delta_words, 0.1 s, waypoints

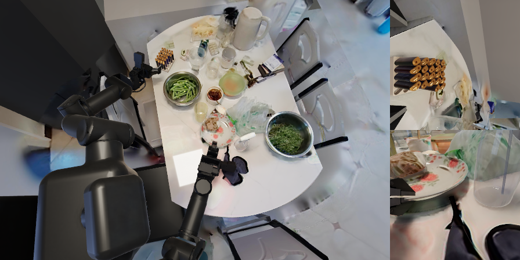R 108 1041 253, 21 62 75, -17 78 -60, 3. L -247 968 732, 36 41 84, 92 0 -40, 107. Camera 1068, 0 95 31, 100 0 0

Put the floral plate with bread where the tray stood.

R up 15 near 5 tipaway 0 close 3 L right 1 tipaway 0
